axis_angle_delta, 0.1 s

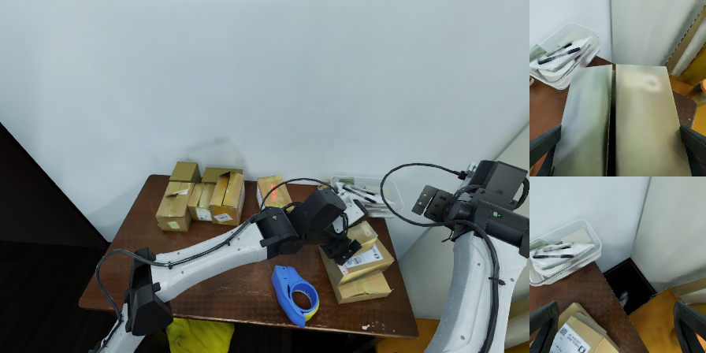R 313 -479 327, 61 -40 -68, -54 -84 1, 97. L 284 -253 257, 39 -72 -58, -87 -49 2, 89. Camera -51 -66 791, 69 3 -72, 6 -100 1

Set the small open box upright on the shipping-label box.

right position: 0.0 0.0 0.0; gripper: 9.8
left position: 0.0 -3.2 -5.6; rotation: 0.44 -0.02 -0.90 4.7; gripper: 4.9
